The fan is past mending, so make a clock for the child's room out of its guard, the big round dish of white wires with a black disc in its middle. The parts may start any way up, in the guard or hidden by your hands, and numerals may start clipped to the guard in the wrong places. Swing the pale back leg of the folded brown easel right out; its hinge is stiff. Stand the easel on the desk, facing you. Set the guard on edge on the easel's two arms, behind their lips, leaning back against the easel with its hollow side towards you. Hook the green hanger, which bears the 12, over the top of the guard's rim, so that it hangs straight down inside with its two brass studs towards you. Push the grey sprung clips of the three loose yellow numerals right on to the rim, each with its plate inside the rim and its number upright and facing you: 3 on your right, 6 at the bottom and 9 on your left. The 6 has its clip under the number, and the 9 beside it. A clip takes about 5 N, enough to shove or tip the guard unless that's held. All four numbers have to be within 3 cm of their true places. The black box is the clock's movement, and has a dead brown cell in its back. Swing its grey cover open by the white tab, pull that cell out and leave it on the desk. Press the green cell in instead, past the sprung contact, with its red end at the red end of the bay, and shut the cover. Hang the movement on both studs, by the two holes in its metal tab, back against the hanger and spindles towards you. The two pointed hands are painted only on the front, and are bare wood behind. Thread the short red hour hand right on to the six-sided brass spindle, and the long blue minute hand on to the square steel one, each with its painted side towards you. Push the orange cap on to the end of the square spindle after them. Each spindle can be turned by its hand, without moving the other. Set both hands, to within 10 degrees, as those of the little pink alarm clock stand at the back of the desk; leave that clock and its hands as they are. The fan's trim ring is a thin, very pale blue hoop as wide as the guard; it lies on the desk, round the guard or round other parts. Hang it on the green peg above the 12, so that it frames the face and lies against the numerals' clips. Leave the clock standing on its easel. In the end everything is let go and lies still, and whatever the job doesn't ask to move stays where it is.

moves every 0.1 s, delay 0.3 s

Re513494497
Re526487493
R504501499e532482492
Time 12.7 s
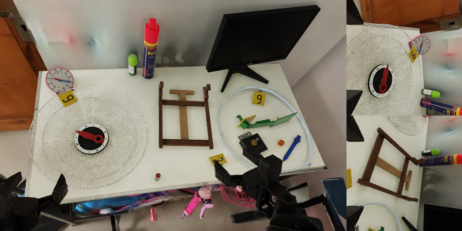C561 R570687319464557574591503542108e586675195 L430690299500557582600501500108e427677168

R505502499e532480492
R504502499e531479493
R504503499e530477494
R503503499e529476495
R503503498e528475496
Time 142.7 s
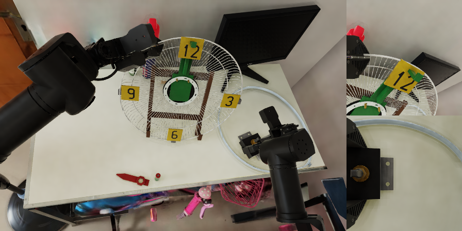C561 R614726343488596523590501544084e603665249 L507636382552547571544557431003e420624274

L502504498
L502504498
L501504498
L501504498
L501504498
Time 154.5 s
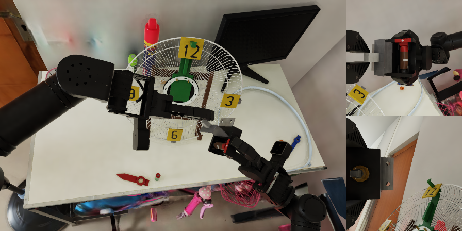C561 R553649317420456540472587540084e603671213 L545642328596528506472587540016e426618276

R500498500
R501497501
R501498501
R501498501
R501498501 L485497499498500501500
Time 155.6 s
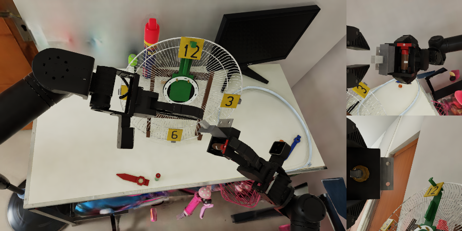C561 R552649317419456540472588540084e603671213 L535638326595529505471591531027e419617274

R501498500 L498504497483496502500
R501498500 L498505496482496503500
R502499501 L498505496482496503500
R502499501 L498505496482496503500
L499504495482496503500e497508498
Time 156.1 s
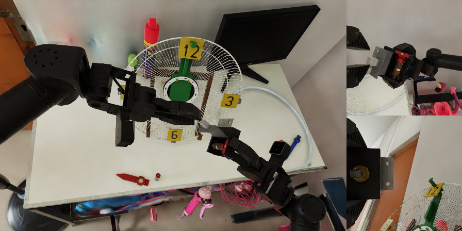C561 R552649317419456540472587540084e603671213 L534639323594534501466594496027e419617274

L499504495482496503500e496508498
L500502494482496501500
L499503494482496502500
L498505494481496503500
L499505494482496502500
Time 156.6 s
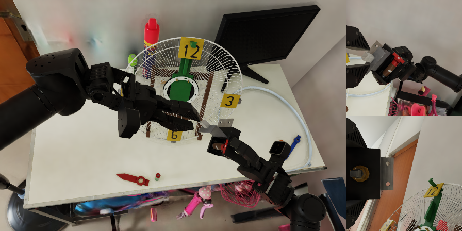C561 R552649317420456540472587540084e603671213 L534639322593537496464586463027e418619273

L499504494482496502500
L499504493481496503500
L498504494482496503500
L498503494482497502500e497506498
L499503495482496502500e497507498
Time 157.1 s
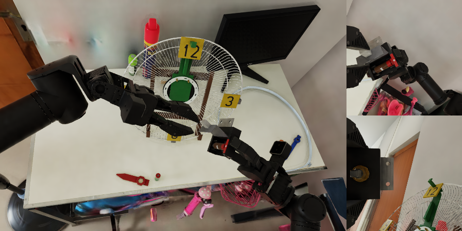C561 R553649317420456540472587540084e603671214 L533641319592539490465566433027e415620272

L500502495482496501500
L506504493483497502500
L513508492483496502500
L523510493490498501500
L525511497
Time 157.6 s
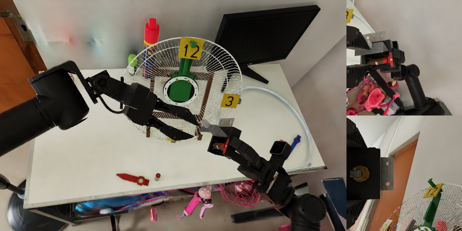C561 R553649317420456540472587540084e603671214 L533642317591538484469539413027e415622272

L522509500
L512503507
R495499497 L509501509
R493499495 L507501506
R493499495 L505502501
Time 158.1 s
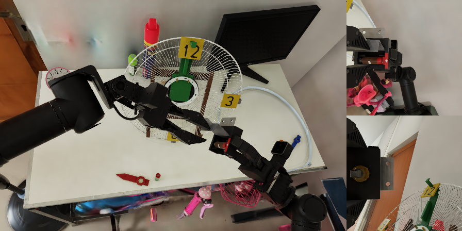C561 R554649318421456542473587540084e603671214 L542644317591537483470531410027e420622274

R494499495 L503502497
R494499495 L502503493
R494499495 L501504490
R494499496 L500506488
R495499497 L500507487
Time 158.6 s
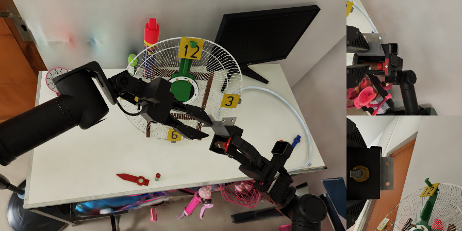C561 R554649318420456541473587540084e603671214 L543644319591537483471531409028e422622274

R496499497 L501507486
R496499498 L501508486
R497499498 L502507487e498507498
R497499498 L503507489e501507499
R497499498 L503506490
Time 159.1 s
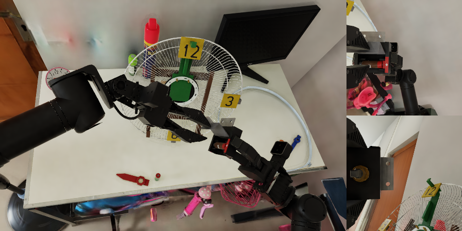C561 R553649317420456541472587540084e603671213 L542644317592537485472532409028e419623273

R497498498 L503505490499503501500
R497498498 L504505491
R497498498 L504505491
R497498498 L504505492
R496498498 L504505492
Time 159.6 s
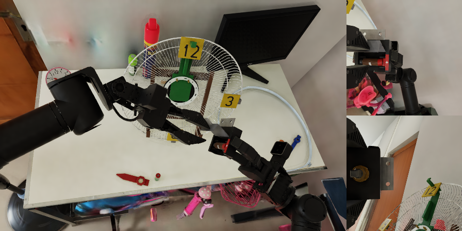C561 R553649317420456541472587540084e603671213 L541645316592537484472531409029e419624273

R496498498 L504505492
R497498498 L504505492
R497498498 L504505492
R496498498 L504505492
R496498498 L504505492
R497498498 L504505492
R497498498 L504505492
R496498498 L507506494
R496498498 L509507497499503499500
R496498497 L511507498499503499500
R494498496 L512508498499503499500
R493497495501497500490 L510507496
R491497493501496500490 L500500500500500500500
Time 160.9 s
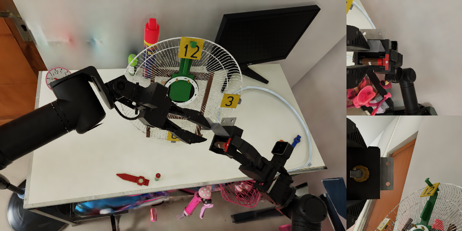C561 R555649318421456542473588540084e603671213 L542645317592535483471532410029e420625273

R491498494501497500490 L500500500
R492497494501497501490 L501500498
R494498496 L502501498
R494498496 L502501498
R495499496 L502502497
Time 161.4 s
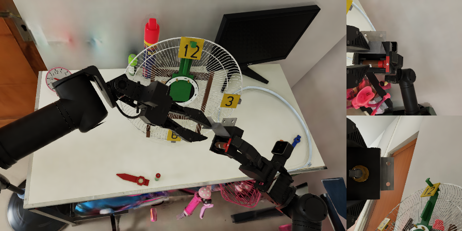C561 R554649318420456541473587541084e603671214 L543645318592535483471532410028e422625274

R495498496 L502502497
R495498497 L498500497
R495499497 L495499498
R496499497 L493499498
R497499498 L496499499
R498499498 L495498500
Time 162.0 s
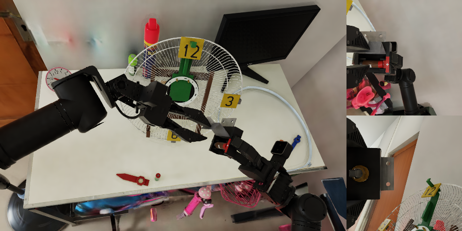C561 R553649317420456540472587540084e603671214 L542645317592535482471532410028e421625274

R498500499 L494497500
R498501499 L493497501
R498501499 L494496500
R498501499 L497497500
R498501499 L499498500
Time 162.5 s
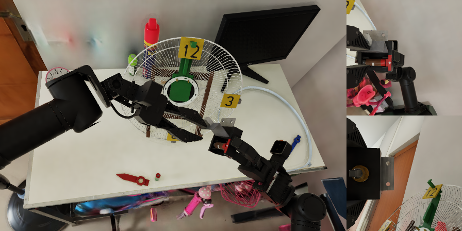C561 R553648317420455539472587541084e603671214 L539645317592535482470531410028e419625273

hold
hold
hold
hold
L501501493500502501495
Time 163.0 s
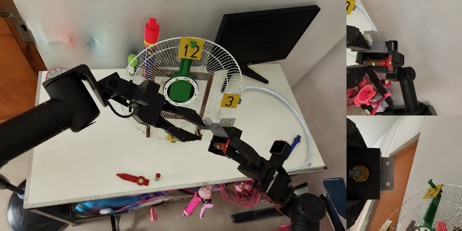C561 R553649317420455539472587541084e603671214 L538644317592535482470532410028e418625273

L501503486500504502495
L501504490499503502500
L505505495
L509506497
L509506497
L506505500
L505503504
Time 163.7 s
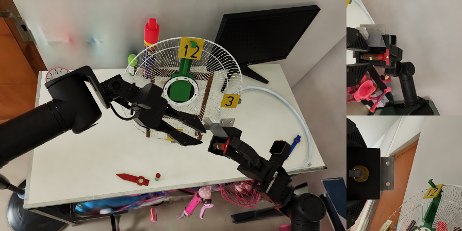C561 R552649317420455539472587541084e603671214 L540645313591537479467531411024e419625273

L504502505
L504501505
L503500506
L502499506
L501499504
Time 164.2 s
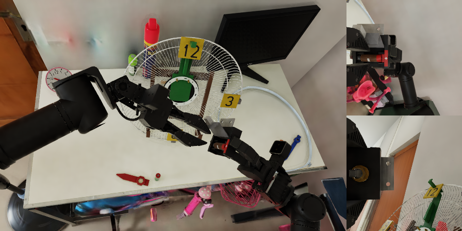C561 R552649317420455539472587541084e603671214 L542646314590537478466530411023e422625274

L500500503
L500500502
hold
hold
hold
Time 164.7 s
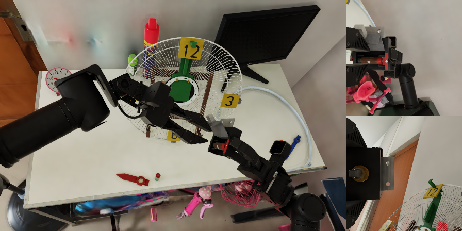C561 R552649317420455539472587541084e603671214 L543646316590537478466530411023e423625274

L502498505501499500500
L504497510501498499500
L503498508
L500500503
L500503495
L500505490
L500507488
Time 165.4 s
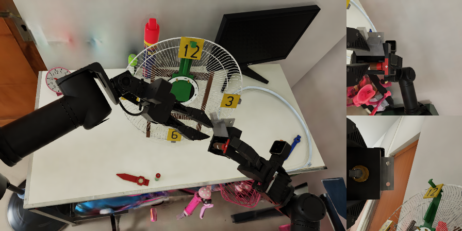C561 R552649317420455539472587541084e603671214 L544645318591536480468531411023e424625275

L500507491
L502507493
L503507494
L504507494
L505507495
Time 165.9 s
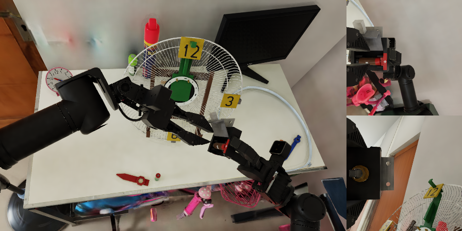C561 R552649317420455539472587540084e603671214 L544646314591536481469532411023e422625274

L504506495
L502504496
L501503498
L500503499
L500503499
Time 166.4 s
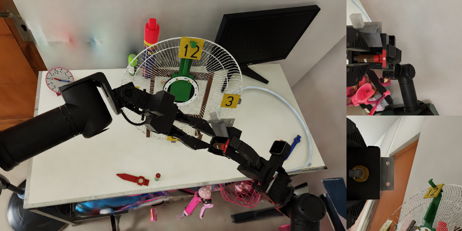C561 R552649317420455539472587540084e603671214 L546648313591536481468532411023e422626274

L500503499
L500503499
L500503499
L500502499
hold
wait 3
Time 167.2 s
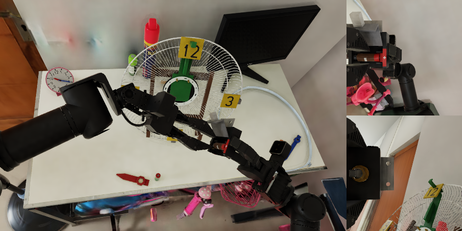C561 R552649317420455539472587540084e603671214 L546648312591536480468531411023e423626274

L507505499
L513508498
L512507496
L509505498
L509504499
L509503498
L507502499
L506503500
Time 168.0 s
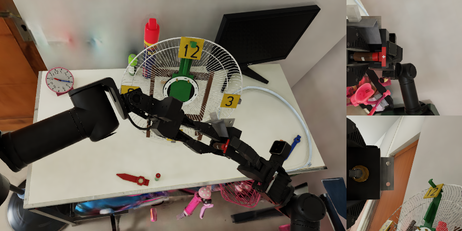C561 R552649317420455539472587540084e603671214 L551651311591536480468531411023e426628274

L507503499
L506503499
L505501500500500500495
L503501501500499500495
L502500501500499500478
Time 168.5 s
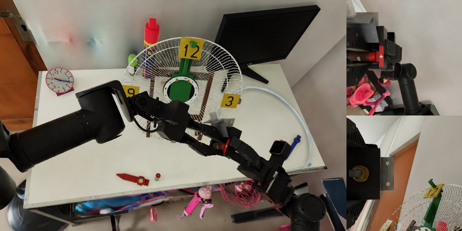C561 R552649317420455539472587540084e603671214 L555653310591536480468531411023e428628275

L501500500500500500480
L500500499500501500484
L500500499500501500484
L501500499500500500484
hold
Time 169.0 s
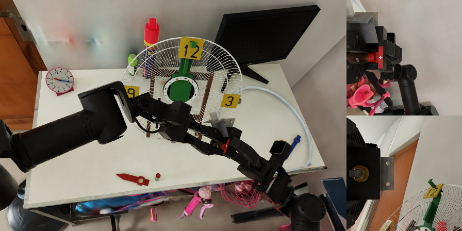C561 R552649317420455539472587540084e603671214 L555653311591536481469531410017e429628275

hold
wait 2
L493497501
L486494502
L475489506
R502500501 L468486508
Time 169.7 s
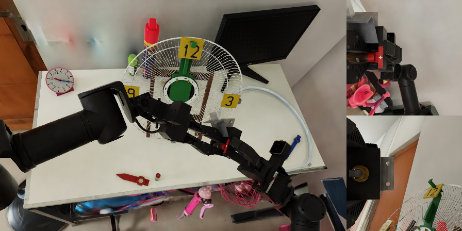C561 R552649317419455539471587540084e603671214 L555653310591536481469531410017e427628275

L477487507
L477493506501499501490
L470498506500498503490
L469500509500497504490
L475510506499496506490
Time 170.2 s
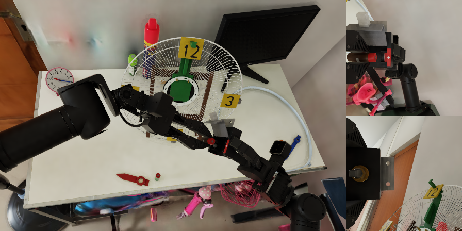C561 R552648317420455539471587541084e603671214 L543649312591537481468531410017e419626273

L476519505498495509490e484500492
L473524506498494511490e484500492
L484512503499497505490
L484513504500496506490
L479521505499495509490
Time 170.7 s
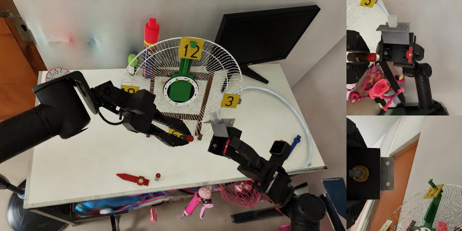C561 R553649317420455539472587541084e603671214 L529657316586549487472524407017e411624269

L474524507498494511490
L475524507498494511490
L475524507499494511490
L476523506499494511490
L476523506498494512490
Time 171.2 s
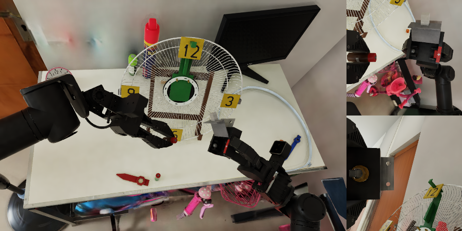C561 R553649317420455539472587541084e603671214 L518668319578562493478518404017e406622267

L476524507498493512490
L480520506499494510490e498500499
L480521505498494511490e501501500
L480523506497492512490
L486517505498495509490
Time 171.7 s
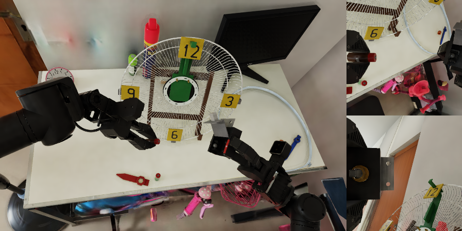C561 R553649317420455539472587541084e603671214 L506681322564577499486511402017e405619266

L485516504498494510490
L480522507497491514490
L482524505496490515490
L485522504496489515490
L486521504497489515490
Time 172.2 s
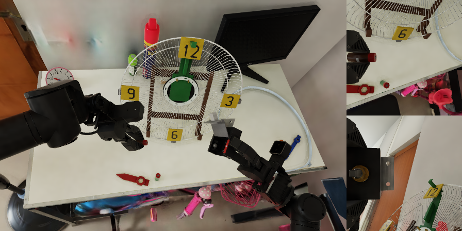C561 R553649317420455539472587541084e603671214 L497693325545589502498504400017e408618268

L488520504497489514490
L489519502496488513490
L490520500496487513490
L493521499496487513490e532513509
L495520498497487513490
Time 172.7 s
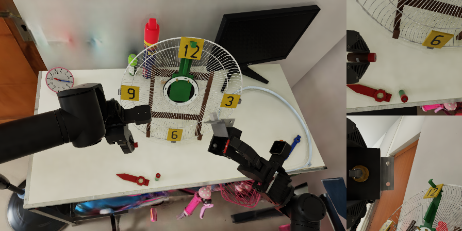C561 R553649317420455539472587541084e603671214 L489705326519598503518499402017e420618274

L499520499498491508490
L501518499498496502490
L498516501499498501490
L499513500
L501511500500499501490
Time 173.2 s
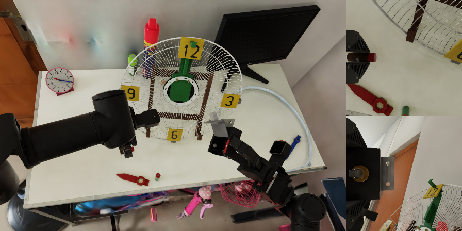C561 R553649317420455539472587541084e603671214 L487715325501600500535500406017e432623277

L500507501
L500506500e503496501
L499506501e502495501
L498505504
L499506503
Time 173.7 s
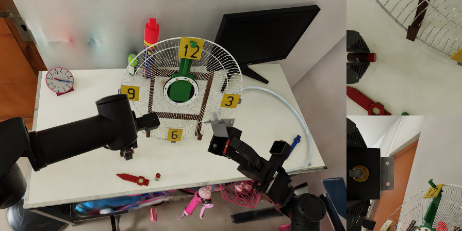C561 R553649317420455539472587541084e603671214 L487721324500600499536499407017e434626277

L500505501
L500503500
hold
L500500501500499499519
L500499502500499499519
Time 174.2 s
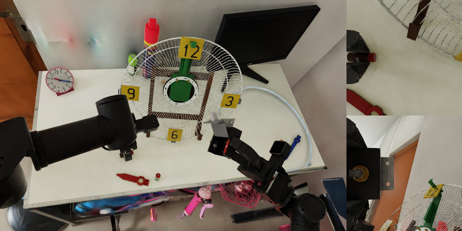C561 R553649317420455539472587541084e603671214 L486723325499600500536500407017e435626277

L501499501500500500516
L501499501500500500507
hold
L499499502
L499499502
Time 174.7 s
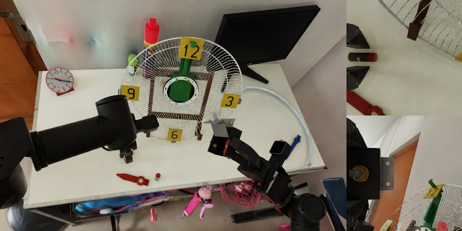C561 R553649317420455539472587541084e603671214 L487724325500600500536500407034e435626277

L499499502
L500499502
L500498502
hold
hold
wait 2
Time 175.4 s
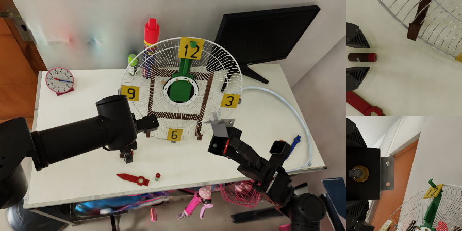C561 R553649317420455539472587541084e603671214 L486723325499600500536500407035e433626276

hold
L501480499500500499500
L502461499501500498500
L506468497505500490505
L509486491507500484505
L509500483506500482500
L515501482506501481500e454520476
L513503482506501481500e457519473
L509503484507500483500
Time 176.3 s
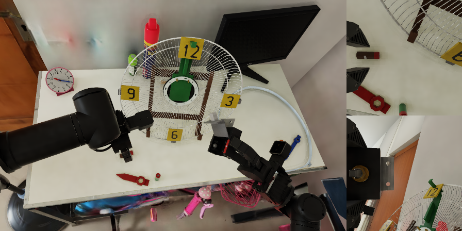C561 R553649317420455539472587541084e603671214 L489713322518598508537501407039e419627271

L509504482506500483500
L511503482506501482500
L510504483506500482500
L510505482506500482500
L509505482506500482500
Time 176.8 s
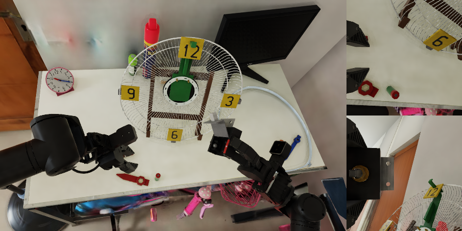C561 R553649317420455539472587541084e603671214 L495713315549585520536501407039e399637257

L508506480505500483500
L508507480505500483500
L509507481505500483500
L503508488502499491500
L502508489502500492500e501515483
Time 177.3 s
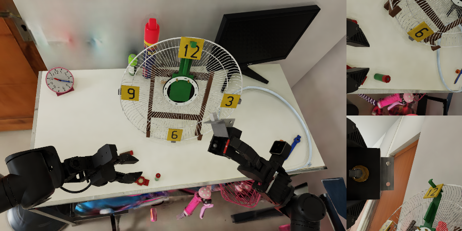C561 R553649317420455539472587541084e603671214 L500712308573561529536502407039e389646241

L505501492505500489500e502517483
L503507489502499489500
L501505494501499494500
L501504496501499496500
L503501495503500494500
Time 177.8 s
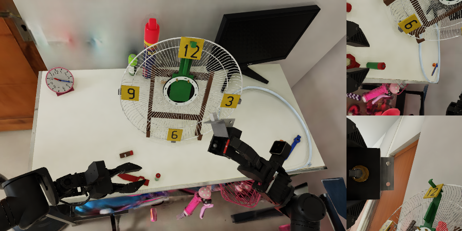C561 R553649317420455539472587541084e603671214 L503714303584543533536501407039e388653232

L503503493503500492500
L503505493502500492500
L502505494501499494500
L500504497
L499502499
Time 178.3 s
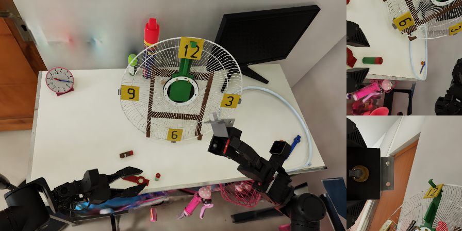C561 R553649317420455539472587541084e603671214 L504714300589531534536501407039e390657229

hold
hold
L510504504
L518506507
L518506506
L512506506
